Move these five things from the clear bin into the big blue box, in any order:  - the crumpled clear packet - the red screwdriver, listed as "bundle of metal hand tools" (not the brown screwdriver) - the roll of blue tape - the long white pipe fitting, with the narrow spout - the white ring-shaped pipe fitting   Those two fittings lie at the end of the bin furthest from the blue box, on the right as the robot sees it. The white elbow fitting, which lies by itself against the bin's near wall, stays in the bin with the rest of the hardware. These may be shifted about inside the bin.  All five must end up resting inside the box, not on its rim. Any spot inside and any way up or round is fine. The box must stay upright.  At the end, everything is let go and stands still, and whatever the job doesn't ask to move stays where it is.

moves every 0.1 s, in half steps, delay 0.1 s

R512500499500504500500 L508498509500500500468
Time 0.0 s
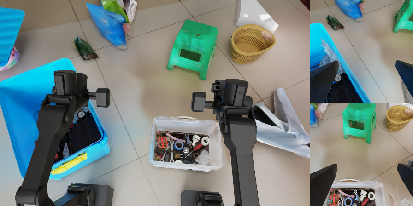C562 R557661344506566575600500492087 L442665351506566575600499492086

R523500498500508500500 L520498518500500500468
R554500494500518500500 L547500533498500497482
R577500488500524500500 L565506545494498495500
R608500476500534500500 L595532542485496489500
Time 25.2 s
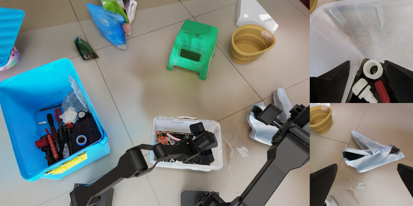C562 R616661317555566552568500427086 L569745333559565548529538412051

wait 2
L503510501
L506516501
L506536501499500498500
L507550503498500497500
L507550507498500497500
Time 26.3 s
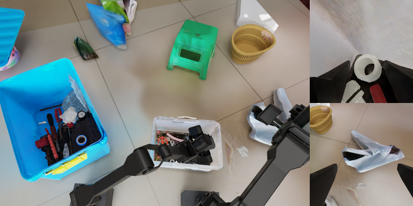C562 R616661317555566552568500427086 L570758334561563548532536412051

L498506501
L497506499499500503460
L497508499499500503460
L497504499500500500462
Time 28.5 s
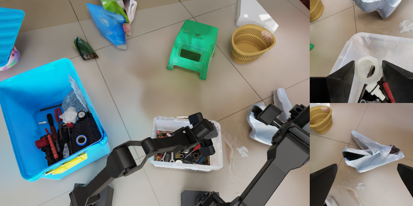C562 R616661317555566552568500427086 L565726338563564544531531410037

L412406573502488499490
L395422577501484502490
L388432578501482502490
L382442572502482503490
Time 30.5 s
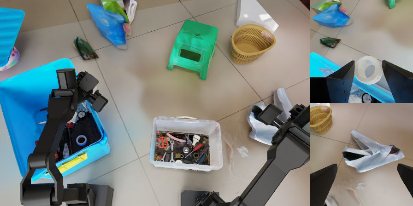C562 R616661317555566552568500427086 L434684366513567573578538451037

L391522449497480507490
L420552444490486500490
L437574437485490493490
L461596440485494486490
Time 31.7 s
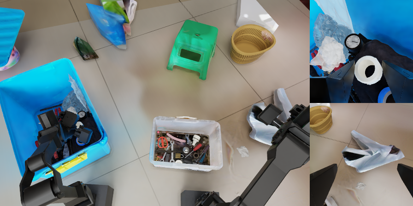C562 R616661317555566552568500427086 L415725342511577563593515465037

L498500504501498502520
L498494504503498501519
L498494504
L498494501
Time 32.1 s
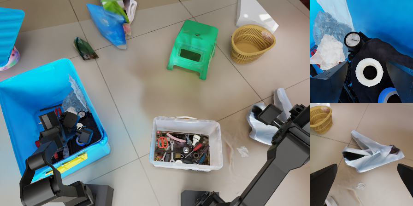C562 R616661317555566552568500427086 L415726342510577563593516466057

L498494504
L498496504
L498496501
hold
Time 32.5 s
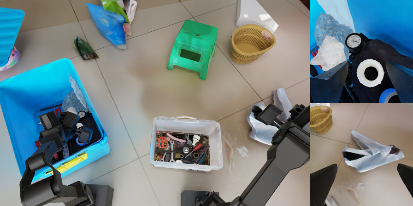C562 R616661317555566552568500427086 L414726342509577564593516467056

hold
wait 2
L501488502501502497500
L503476501502504496500
L492448506506504501500
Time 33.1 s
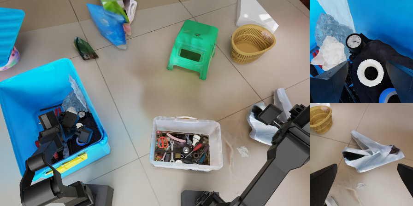C562 R616661317555566552568500427086 L414724342510576564593515466056

L481426511512506506500
L473396517515506514486
L473380517517504517486
L492386520515504514500
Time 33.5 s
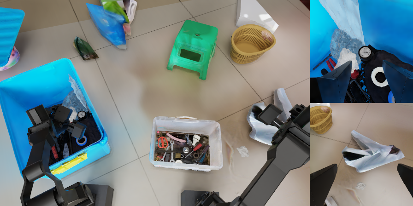C562 R616661317555566552568500427086 L410708345509572569591523465042

L510404522510504508500
L541424535506504498500
L559436547504504495500
L588460556499506488500
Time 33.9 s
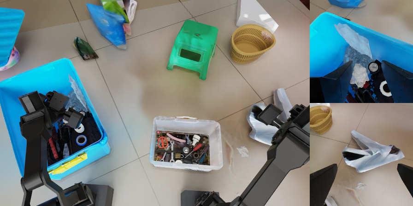C562 R616661317555566552568500427086 L414690351508567574589529464043

L603480557494506485500
L621498555491506484500
L629508552490506485500
L636518545488508486500
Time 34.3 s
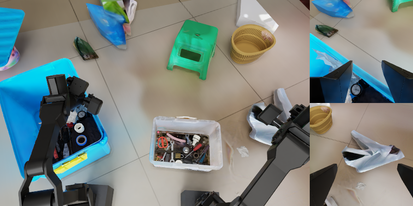C562 R616661317555566552568500427086 L436687363517569570589519459043

L637522539488506486500
L639524528491506487500
L640524520492506488500
L639526508493508490500
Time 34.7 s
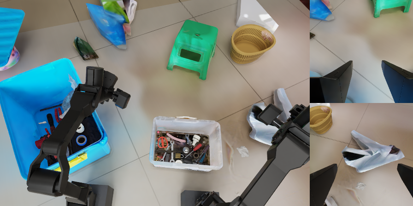C562 R616661317555566552568500427086 L464692370526572564588509454043

L639530501493508490500
L640530491493508490500
L640532484493506490500
L637530473496506491500
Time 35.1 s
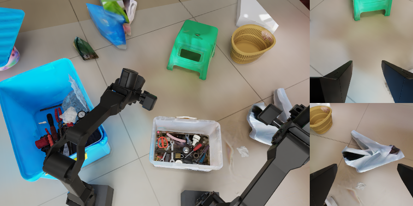C562 R616661317555566552568500427086 L492698369534573559586501449043

L637532466496508491500
L633534456496508491500
L630538449496508491500
L624540441496506491500
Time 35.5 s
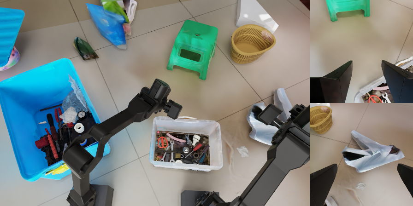C562 R616661317555566552568500427086 L519705361541573555583495445043

L624542436495506489500
L616548429496506491500
L611552428496506491500
L589562436497502495500
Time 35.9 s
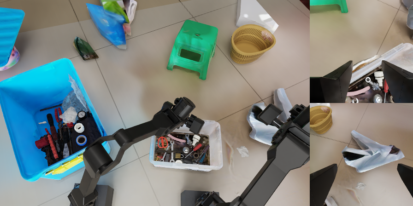C562 R616661317555566552568500427086 L542715348548571551580488441043

L572566445
L548586467499494503500
L535600483503490505500
L522600500505490507500
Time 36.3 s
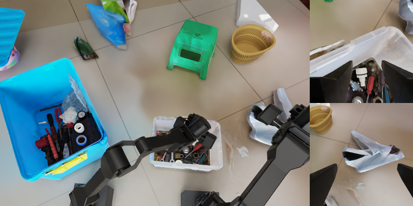C562 R616661317555566552568500427086 L555730338547571551581488442043

L516590509505492504500
L510562510504494502500
L506538508
L505514504
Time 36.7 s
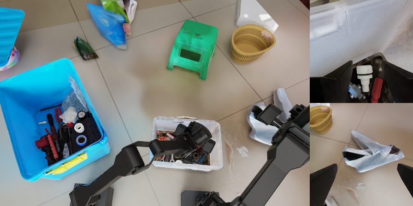C562 R616661317555566552568500427086 L557746339542571556584492446043

L503504501
hold
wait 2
L503508501
L504518499
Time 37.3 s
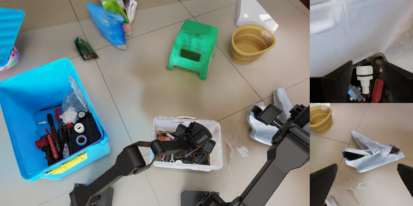C562 R616661317555566552568500427086 L558748339542571556584492447043

L505538504503498501500
L507552507504498499500
L506552508
L506544505
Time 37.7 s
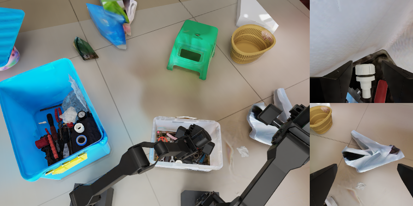C562 R616661317555566552568500427086 L559756340542570558585493447043

L505528504
L504522502
L503510501
L500504500
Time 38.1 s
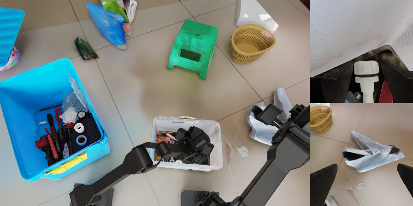C562 R616661317555566552568500427086 L559761340542570558585493447043

L500500500502502499460
L500500500502502499460
L500500500500500500469
L500500500500500500471
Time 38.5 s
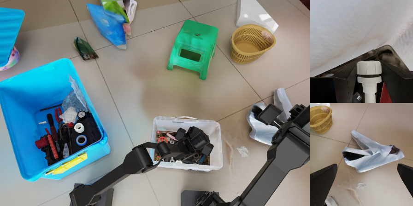C562 R616661317555566552568500427086 L559761340543569558584493447030

L500500500500500500471
L500500500500500500471
hold
hold
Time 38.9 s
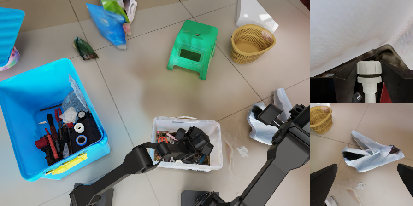C562 R616661317555566552568500427086 L559762340542570558584493447030

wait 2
L500486500
L497474499
L495452496499498498490
L493440493496498498490
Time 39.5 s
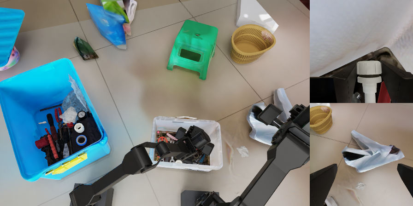C562 R616661317555566552568500427086 L559758340542569558584493447030

L489424488491498497490
L487414485488498496490
L477396492485496493490
L470384499483494490490
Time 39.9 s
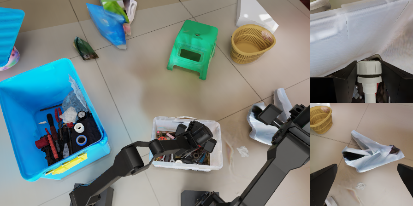C562 R616661317555566552568500427086 L557741339543572555585487449030

L453388523490490490490
L440400544497484492490
L419416566502478499490
L402426576502472503490
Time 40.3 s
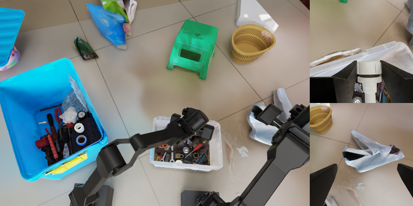C562 R616661317555566552568500427086 L548720345543572555588480458030

L388436580505470504490
L380442576505468504490
L374452568503468505490
L370456561502468506490
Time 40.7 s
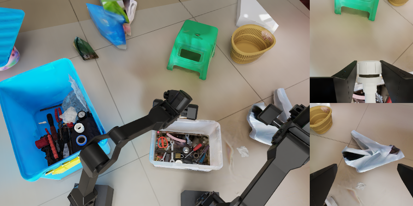C562 R616661317555566552568500427086 L526707360529571564596483476030

L364460553502468506490
L361462548501468504490
L357464536501468504490
L355468530501466504490
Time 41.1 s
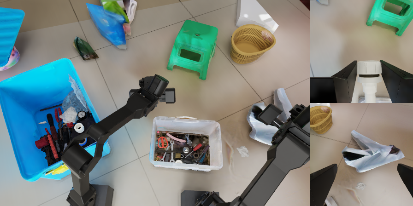C562 R616661317555566552568500427086 L499698371511571570599487498030

L351472521499466503490
L351472513499466503490
L351476503499464503490
L351474496501462502490
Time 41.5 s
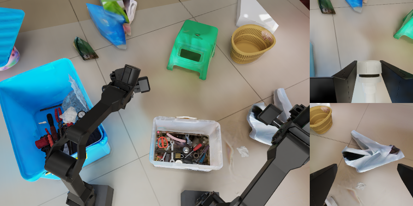C562 R616661317555566551568500427086 L469691375492571570597489522030

L350478487501462502490
L351480479501462502490
L352486469503460501490
L353492463503458501490
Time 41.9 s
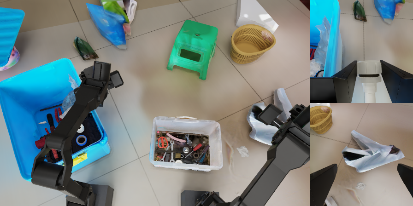C562 R616661317555566551568500427086 L439687372473570567588490546030

L356512454500458500490
L361528450499458498490
L372554442495458493490
L380566440494458492490
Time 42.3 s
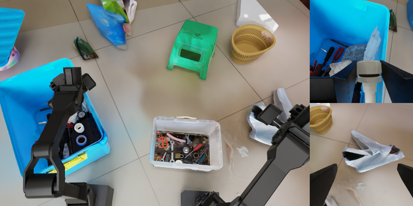C562 R616661317555566551568500427086 L411690362455570556571489570030

L394586435494460492490
L403594434495460493490
L423610434494468495490
L436620435492476496490
